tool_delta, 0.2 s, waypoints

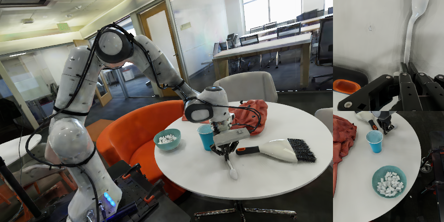R 136 553 664, 0 100 0, -100 0 -7, 6. Camera 570, -10 35 93, 96 27 0

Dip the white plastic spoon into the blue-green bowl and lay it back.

R500500500500500500494
